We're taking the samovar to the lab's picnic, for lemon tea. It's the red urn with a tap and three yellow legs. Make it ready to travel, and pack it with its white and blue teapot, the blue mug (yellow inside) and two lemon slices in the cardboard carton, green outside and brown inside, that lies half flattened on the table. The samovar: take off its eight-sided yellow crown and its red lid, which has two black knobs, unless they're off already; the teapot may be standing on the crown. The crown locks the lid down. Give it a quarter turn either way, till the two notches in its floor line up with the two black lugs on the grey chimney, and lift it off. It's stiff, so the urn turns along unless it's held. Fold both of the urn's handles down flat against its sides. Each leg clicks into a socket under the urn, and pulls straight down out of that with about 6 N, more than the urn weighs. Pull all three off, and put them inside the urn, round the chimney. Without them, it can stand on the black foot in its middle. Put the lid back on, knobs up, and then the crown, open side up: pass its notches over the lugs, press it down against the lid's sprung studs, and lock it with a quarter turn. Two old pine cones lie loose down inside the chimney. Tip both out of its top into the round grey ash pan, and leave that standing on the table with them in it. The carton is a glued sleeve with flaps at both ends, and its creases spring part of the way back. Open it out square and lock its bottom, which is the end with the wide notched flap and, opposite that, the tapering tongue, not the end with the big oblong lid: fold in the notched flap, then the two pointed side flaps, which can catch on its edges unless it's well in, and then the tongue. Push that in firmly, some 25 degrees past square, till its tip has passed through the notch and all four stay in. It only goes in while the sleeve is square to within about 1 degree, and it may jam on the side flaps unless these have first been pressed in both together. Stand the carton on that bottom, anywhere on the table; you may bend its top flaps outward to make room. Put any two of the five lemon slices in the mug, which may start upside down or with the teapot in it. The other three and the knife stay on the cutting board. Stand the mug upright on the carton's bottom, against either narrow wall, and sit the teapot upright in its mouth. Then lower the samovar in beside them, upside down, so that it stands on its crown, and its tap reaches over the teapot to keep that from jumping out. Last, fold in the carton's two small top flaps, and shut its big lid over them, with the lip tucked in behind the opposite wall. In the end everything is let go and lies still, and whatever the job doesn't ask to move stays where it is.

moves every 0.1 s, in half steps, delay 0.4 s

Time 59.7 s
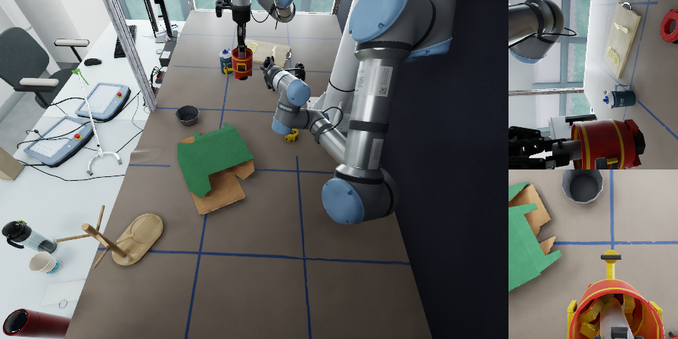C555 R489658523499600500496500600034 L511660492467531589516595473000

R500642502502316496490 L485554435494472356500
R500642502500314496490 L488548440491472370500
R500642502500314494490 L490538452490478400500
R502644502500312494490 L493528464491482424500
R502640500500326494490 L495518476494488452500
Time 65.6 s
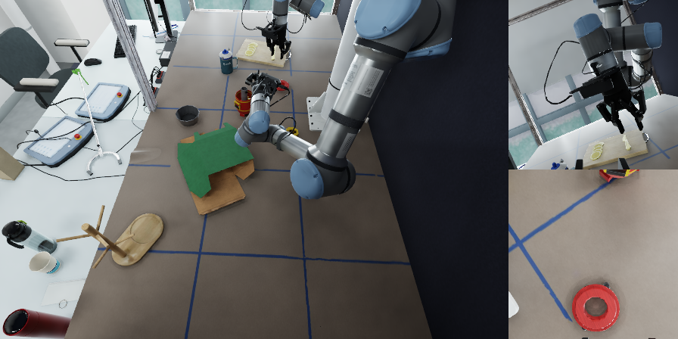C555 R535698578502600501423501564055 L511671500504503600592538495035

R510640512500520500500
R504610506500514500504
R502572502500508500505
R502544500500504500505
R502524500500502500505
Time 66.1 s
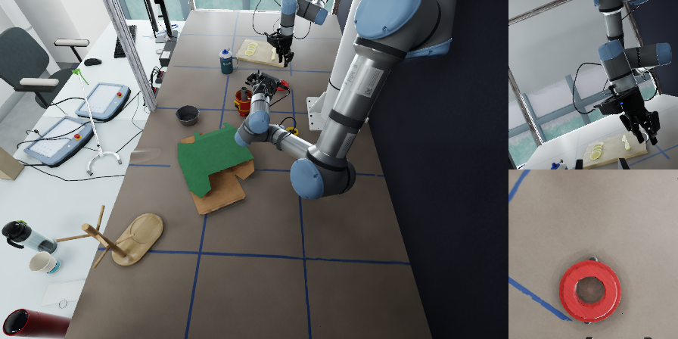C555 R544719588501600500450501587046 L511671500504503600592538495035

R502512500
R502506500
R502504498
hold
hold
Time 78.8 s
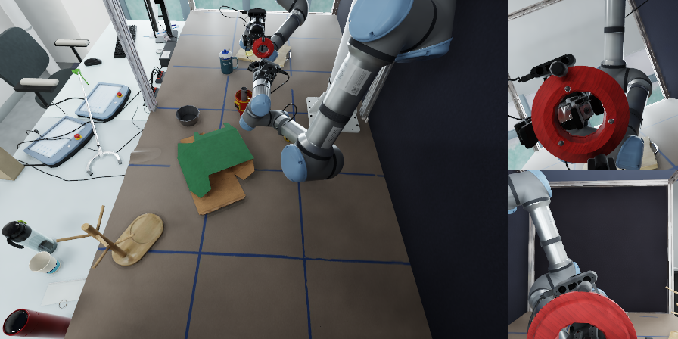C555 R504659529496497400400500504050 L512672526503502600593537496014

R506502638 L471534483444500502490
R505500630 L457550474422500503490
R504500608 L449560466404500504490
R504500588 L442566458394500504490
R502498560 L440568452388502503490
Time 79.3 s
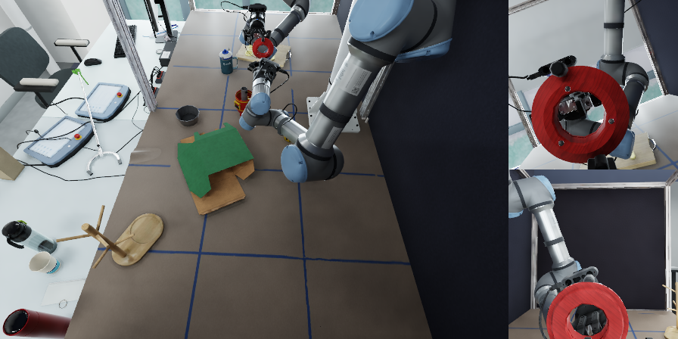C555 R505660544496497400400500504050 L512673526504507600593537494014

R502498538 L440568448386502503490
R501498522 L440568446384502503490
R500498512 L440568446382502503490
R500498508 L438568445378502503490
R500496504 L437570441372502503490
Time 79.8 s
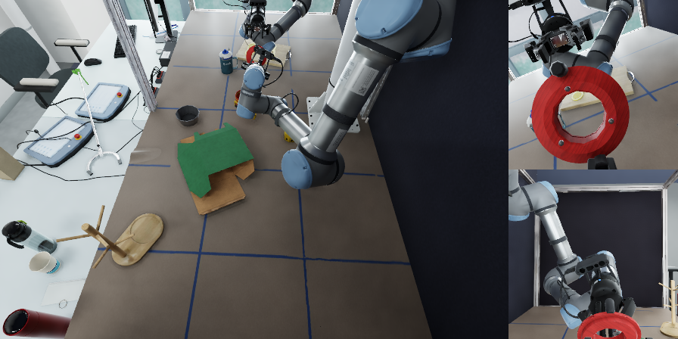C555 R505660559496497400400500504050 L504682522502552586592533478014

L439566440376502501490
L443562438380502501490
L458550446398502500490
L470538451416502499490
L484522463442502498490
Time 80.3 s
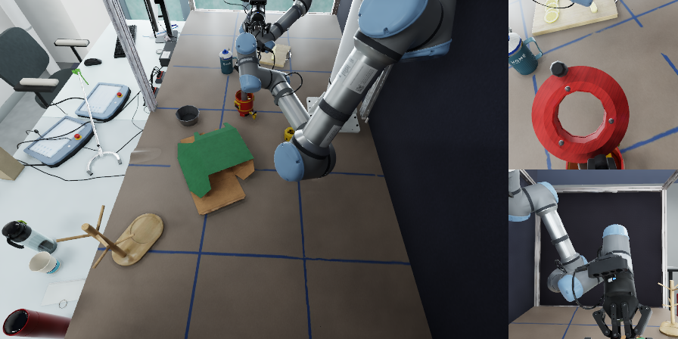C555 R505660561496497400400500504050 L495691517501586550592520465014

L493512476466502499490
L498506488482502499490
L500504494490500498490
L500504498
hold
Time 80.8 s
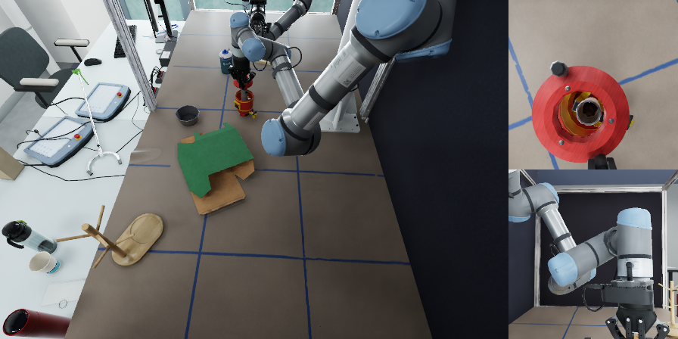C555 R506660562496497400400500504050 L489698511500600506591502459014

hold
hold
hold
hold
hold
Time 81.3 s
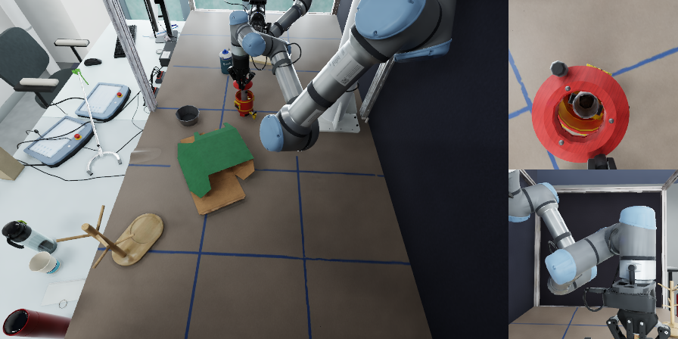C555 R505660561496497400400500504050 L488698510501600500591499459014

hold
L502508502
L504518502502502500490
L506526502
L508532502
L506538502
L504542500
L502548500
L500552498
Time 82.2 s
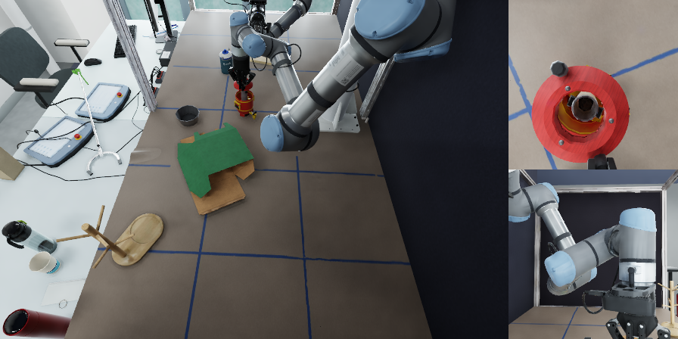C555 R505660561496497400400500504050 L489700510501600500591499459014

L500554498
L500554498
L500552498
L500550498
L500536498
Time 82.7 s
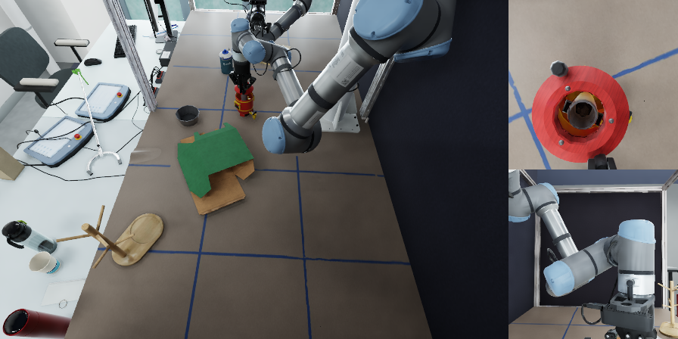C555 R505660561496497400400500504050 L489706511501600501591499458014

L500526498
L500514498
L500508498
L500504496500500500514
L500504496500500500514
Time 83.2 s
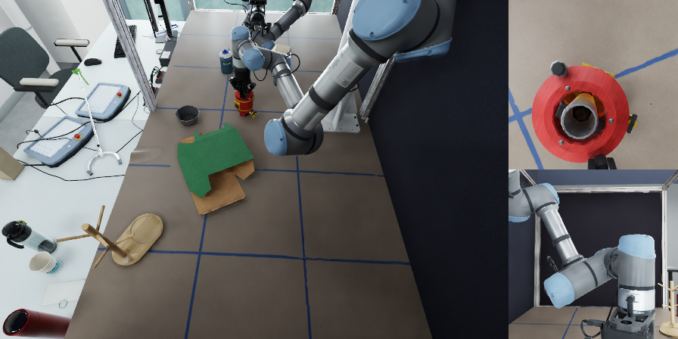C555 R505660561496497400400500504050 L489713511501600501591499458014

L500502498500500500514
L500502498500500500514
L500500500500500500511
hold
hold
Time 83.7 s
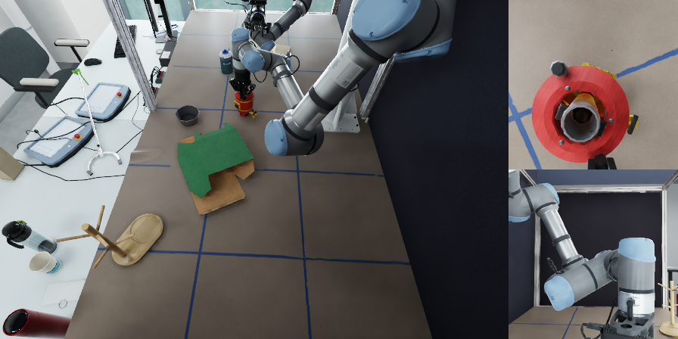C555 R505660561496497400400500504050 L489715510501600501591499458015

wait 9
R498500490502500510537
R497498480503500518537
R496494462508500538537
R498490444510500554537
R500490440512500560531
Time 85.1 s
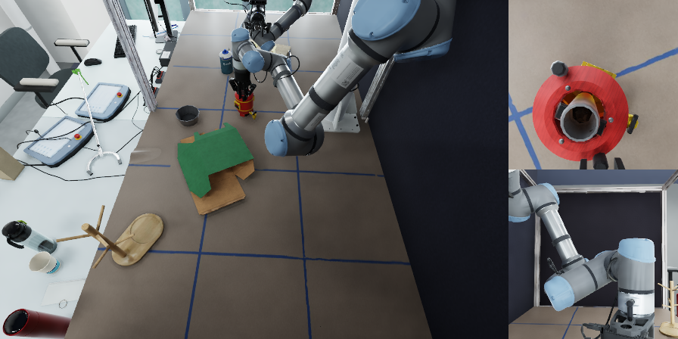C555 R505660561496497400400500504050 L489715510501600501591499458028

R499490438512500560515
R500490450510500550500 L500472500
R500492460508500538500 L500442500
R501494472505500526500 L518394489500492500500
R501496482503500514500 L533352481500482502500
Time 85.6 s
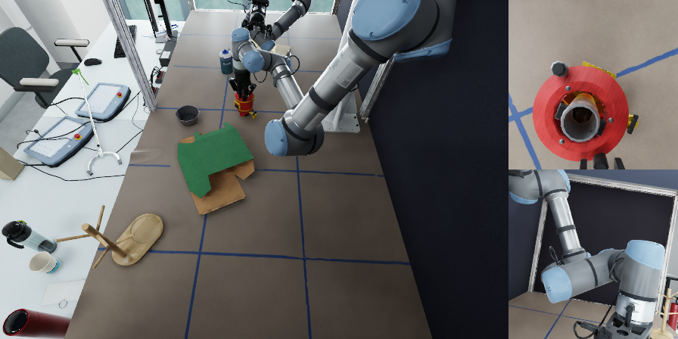C555 R505659556496500400402480504087 L489715510501600501591499458028

R502498490500498508500 L582370455500458502500
R502498494 L625400431500436500500
R502498496 L662442409500418500500
L688476394498406500500
L700494388498400500500
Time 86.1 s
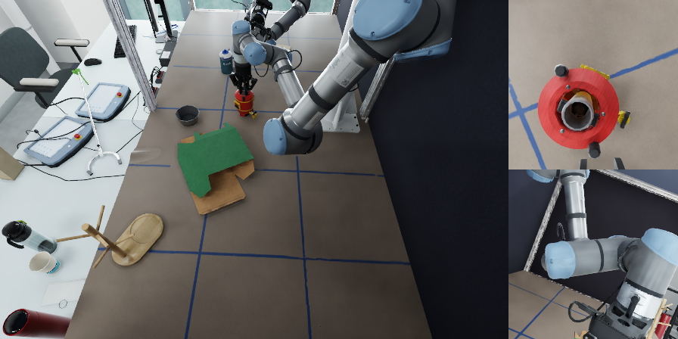C555 R505658551496504400407462503087 L491705510501600500592499461028

L705504385498398500500
L707508383498396500500
L707510383500396500500
L700536388500398500540
L690560394500400500540
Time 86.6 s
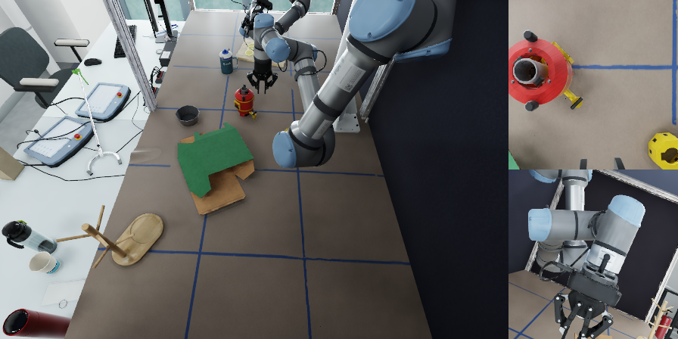C555 R505658550496503400408461502087 L515696497500600500600500501028

L647610420500418500540
L606652444500436500540
L563668465500456500540
L533674481500472500532
L516644489500482500520
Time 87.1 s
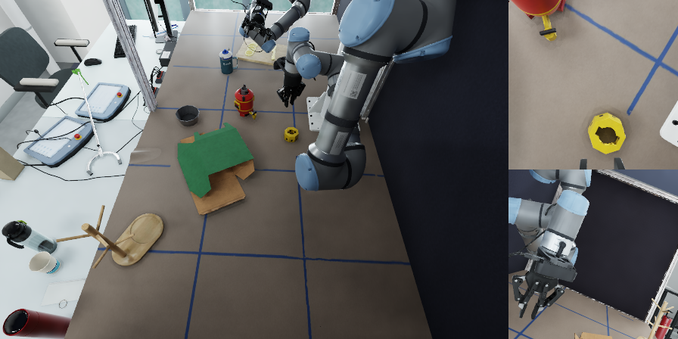C555 R505658550497503400408461502087 L545701480500600500585500552034

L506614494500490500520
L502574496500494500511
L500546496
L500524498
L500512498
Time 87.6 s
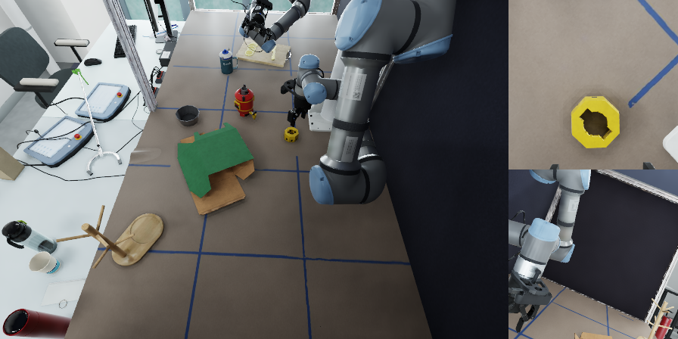C555 R505658550497503400408461502087 L555723475501600500571500570081

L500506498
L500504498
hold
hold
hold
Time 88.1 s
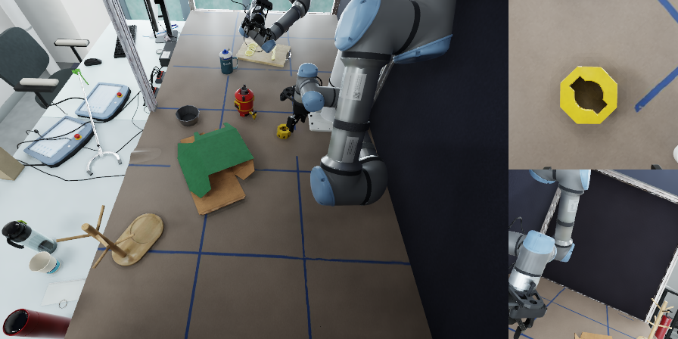C555 R505658550496503400408461502087 L556730475501600500570500572088

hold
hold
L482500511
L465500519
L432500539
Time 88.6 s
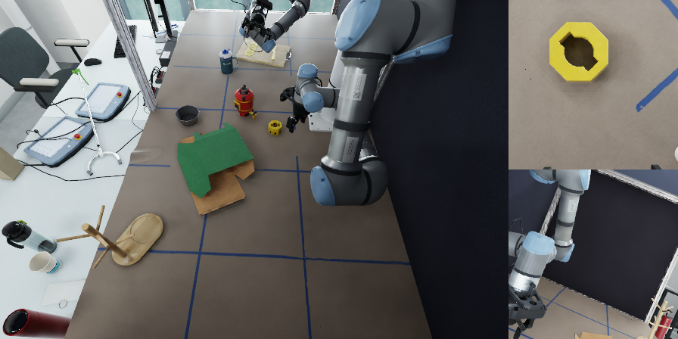C555 R505658550496503400408461502087 L556731475501600500570500572088

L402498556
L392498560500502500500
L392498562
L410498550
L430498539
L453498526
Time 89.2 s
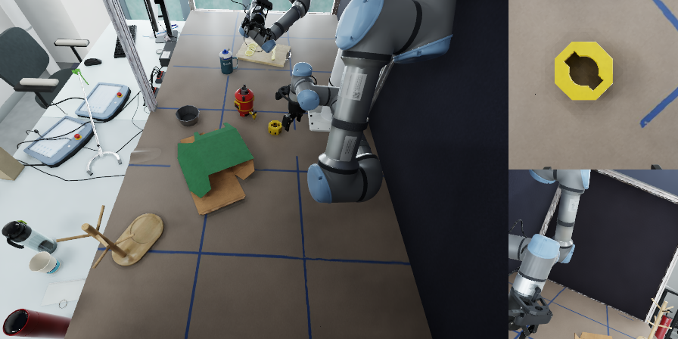C555 R505658550496503400408461502087 L549731479500600500570500572088

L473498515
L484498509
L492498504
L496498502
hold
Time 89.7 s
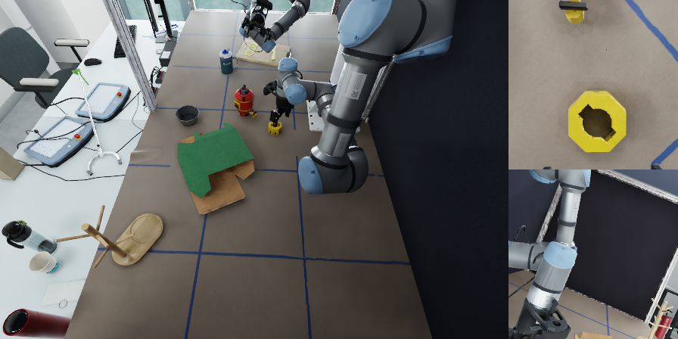C555 R505658550496503400408461502087 L537731486500600500570500571088

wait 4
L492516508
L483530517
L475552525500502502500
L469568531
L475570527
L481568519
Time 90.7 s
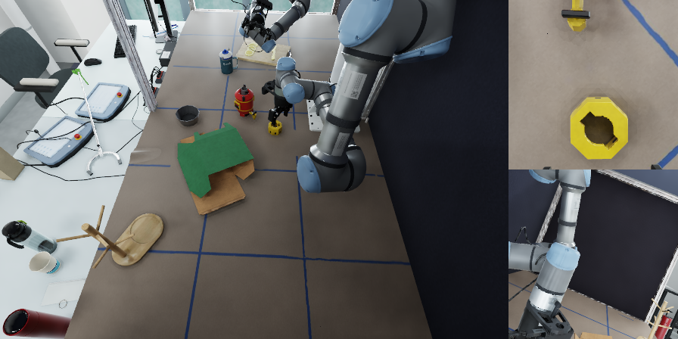C555 R505658550496503400408461502087 L535731487501600500570500571088

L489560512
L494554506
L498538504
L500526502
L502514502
